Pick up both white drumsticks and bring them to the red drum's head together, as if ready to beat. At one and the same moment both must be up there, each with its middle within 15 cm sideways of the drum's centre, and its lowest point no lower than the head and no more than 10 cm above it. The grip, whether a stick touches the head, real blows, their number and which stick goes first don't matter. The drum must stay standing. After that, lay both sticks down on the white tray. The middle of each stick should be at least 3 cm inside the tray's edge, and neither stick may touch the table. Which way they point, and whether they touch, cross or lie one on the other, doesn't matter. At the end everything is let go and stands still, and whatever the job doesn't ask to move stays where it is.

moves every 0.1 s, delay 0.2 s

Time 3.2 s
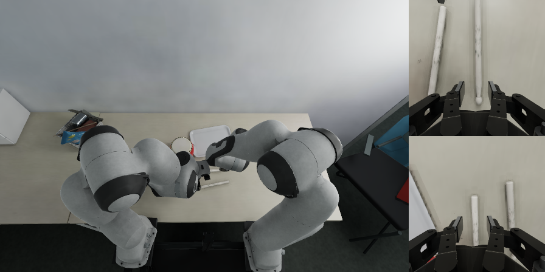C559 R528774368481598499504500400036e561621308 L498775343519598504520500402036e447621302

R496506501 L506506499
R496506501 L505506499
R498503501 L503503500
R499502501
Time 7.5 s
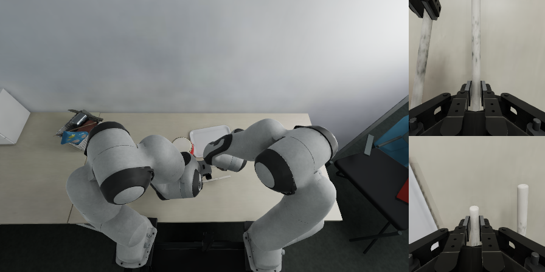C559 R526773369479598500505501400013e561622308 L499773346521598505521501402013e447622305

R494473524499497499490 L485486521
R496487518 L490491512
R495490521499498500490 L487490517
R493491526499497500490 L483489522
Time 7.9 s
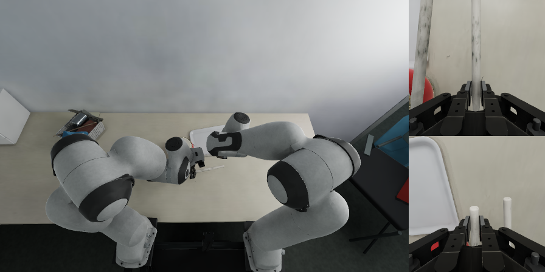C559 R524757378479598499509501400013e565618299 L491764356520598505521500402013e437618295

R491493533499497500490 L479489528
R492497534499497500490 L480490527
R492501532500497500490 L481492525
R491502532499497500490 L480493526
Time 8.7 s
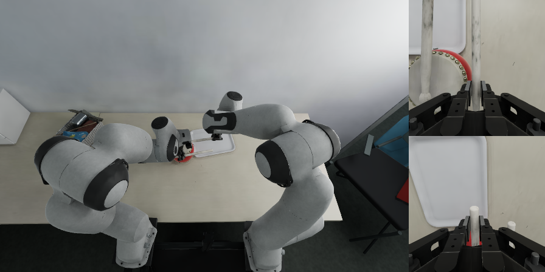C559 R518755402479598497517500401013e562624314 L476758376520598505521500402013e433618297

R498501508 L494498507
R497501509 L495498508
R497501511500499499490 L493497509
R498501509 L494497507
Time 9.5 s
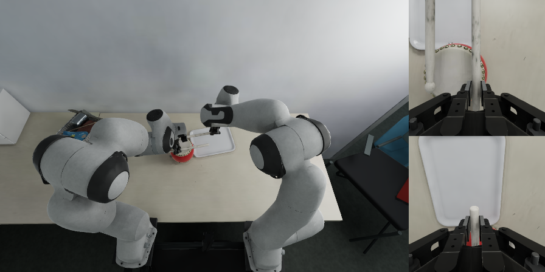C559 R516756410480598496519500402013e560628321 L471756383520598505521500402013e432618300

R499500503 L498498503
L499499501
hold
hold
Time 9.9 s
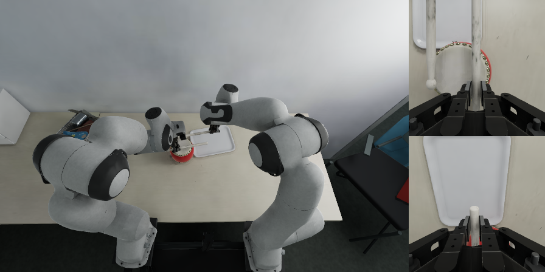C559 R515756413479598496520500402013e560629322 L470756385520598504521500402013e431618300

hold
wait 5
R508500507 L513499507
R516500514 L525499513
R521501518 L534501518
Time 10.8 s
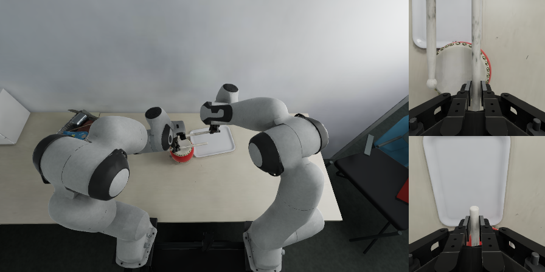C559 R516756413480598496520500402013e560629323 L471756385520598504521500402013e432618301

R520503518 L531503518
R518504516 L528501518
R518505517 L530500517
R519507517 L531501516
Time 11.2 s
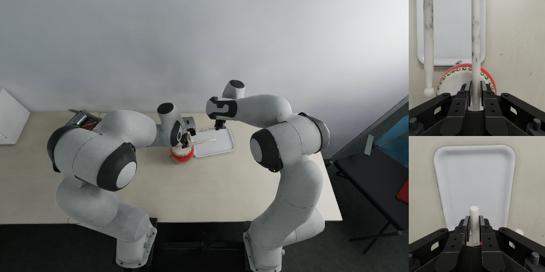C559 R524756419480598496520500402013e562631326 L483756392520598504521500402013e435620308

R518509516 L531502517
R516513515 L531504518
R515516514 L531505517
R512520512 L529511516
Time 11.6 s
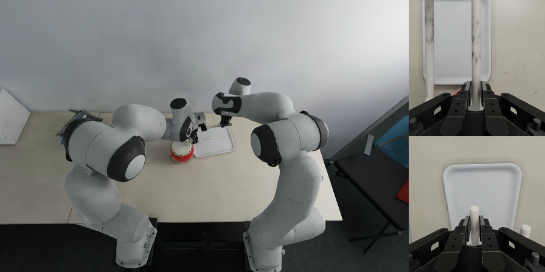C559 R533759425480598496520500402013e564634330 L496756398520598504521500402013e440623316

R510523510 L527515515
R506525507 L520524512
R503525506 L515529510
R502525506 L507534505
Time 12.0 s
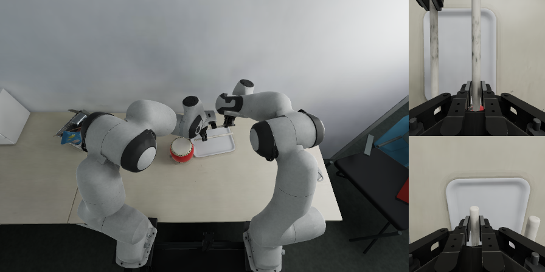C559 R538767429480598495520499402013e565639336 L508761404520598504521499402013e445629324

R502525506 L503534503
R501516504 L501520501
R500514503 L501517502
R500513502 L502516501
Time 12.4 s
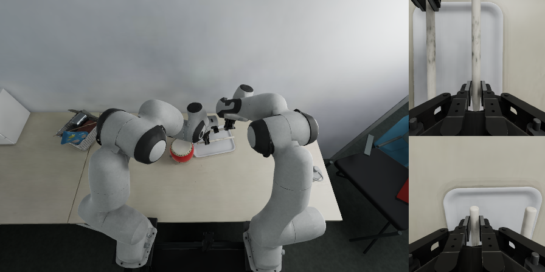C559 R540777431480598495520499402013e565644341 L510774405520598504521500402013e450636333

R501517502 L501523501
R500512502 L501515501
R498506502 L502509502
R498506502 L501508501
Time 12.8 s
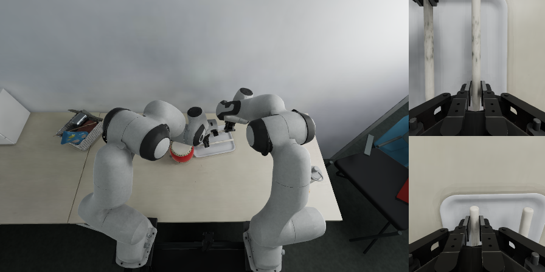C559 R541783431480598495520499402013e565648344 L510781405520598504521500402013e452640337

R500510501 L501512500
R500509502 L501510501
R499506501 L502507501
R498505501 L501507500
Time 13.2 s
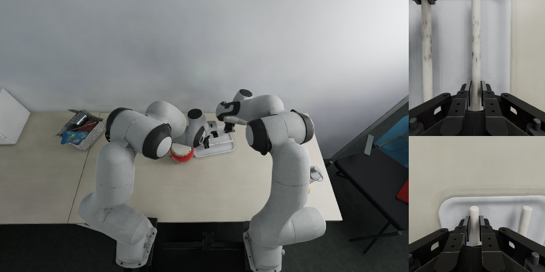C559 R541786431480598495520499402013e565649345 L510785405520598504521500402013e453642339

R498507501 L501509500
R499507502 L501508501
R499504502 L502504501
L502501500
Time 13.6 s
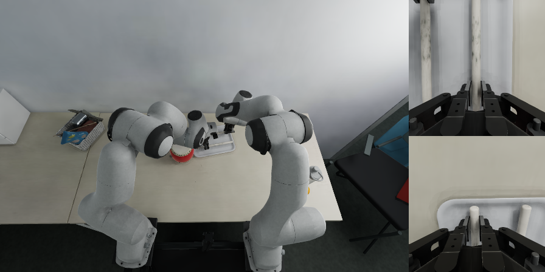C559 R540788431480598495520499402013e565650346 L510788405520598504521500402013e453644340

hold
hold
hold
hold
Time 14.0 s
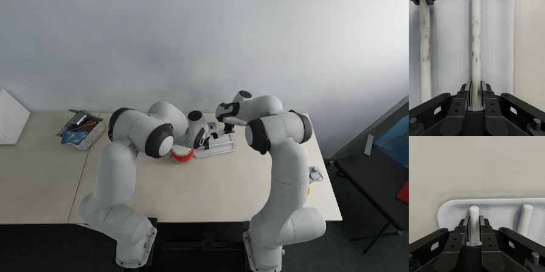C559 R540788432480598495520500402013e565651346 L510788406520598504521500402013e454644340

hold
hold
hold
hold
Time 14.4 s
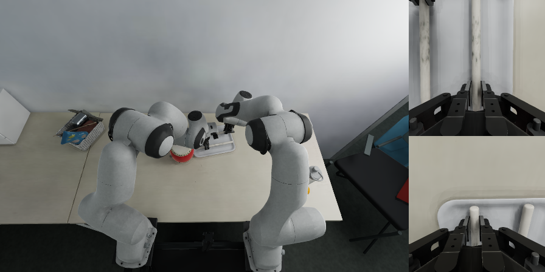C559 R540788432480598496520500402013e565651346 L511788406520598504521500402013e454644340

hold
R500500500500500500523 L500500500500501500523
R500500500500500500523 L500500500500501500523
R500500500500500500523 L500500500500500500523
R500500500500500500514 L500500500500500500514
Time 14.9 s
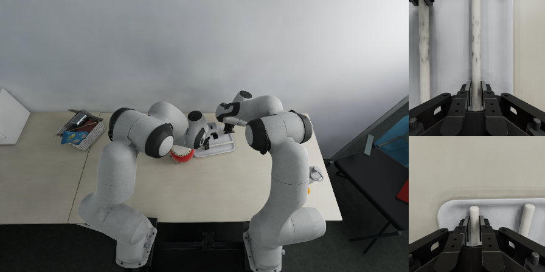C559 R540788432479598496520500402017e565651346 L511788406520598504520500402018e454644340

R502489500500500500505 L498489500500500500505
R505479501 L495479499
R508463500 L491464497
R510457499 L490457495
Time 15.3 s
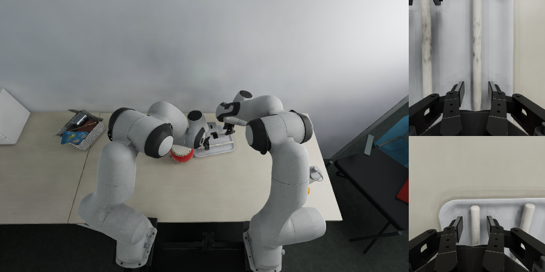C559 R540786432479598496520500402036e565650345 L510786406521598504521500402036e453643339

R510458499 L491458496
R509463499 L491463496
R506481499 L494482497
R502496498 L498496497
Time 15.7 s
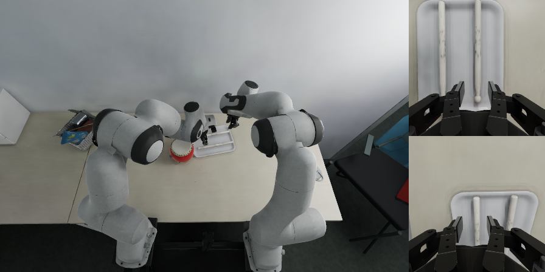C559 R544769433479598496520501402036e567642339 L507769405521598505521500402036e448633330

R501504498 L501504498
L501501500
R501498500
hold
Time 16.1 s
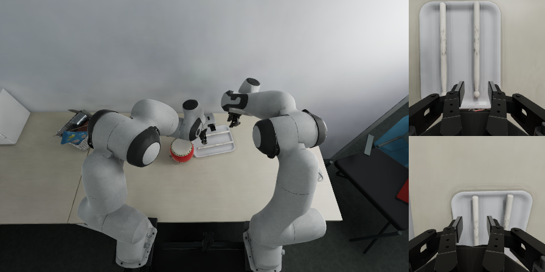C559 R545767433479598496520500402036e568640337 L506767405520598504520500402036e446631328

hold
hold
hold
hold
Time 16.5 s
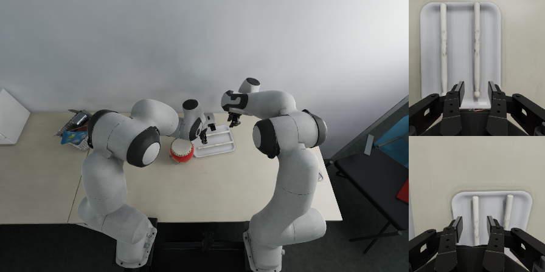C559 R545766433479598496520500402036e568640337 L506766405520598504521500402036e446631328

hold
hold
hold
hold
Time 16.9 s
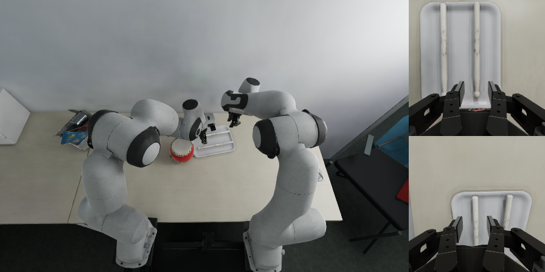C559 R545766433479598496520500402036e568640337 L506766405520598504520500402036e446631328

hold
hold
hold
hold
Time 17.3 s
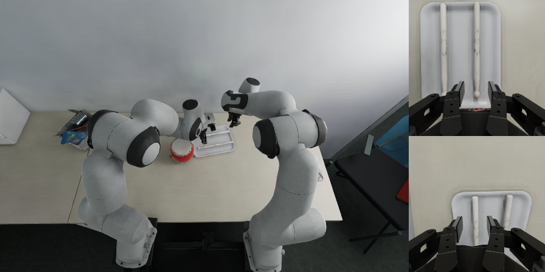C559 R545766433479598496520500402036e568640337 L506766405520598504520500402036e446631328

hold
hold
hold
hold
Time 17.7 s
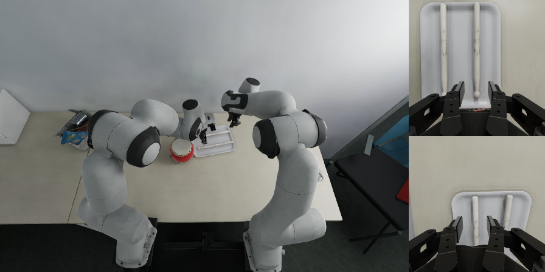C559 R545766433479598496520500402036e568640337 L506766405520598504520500402036e446631328

done
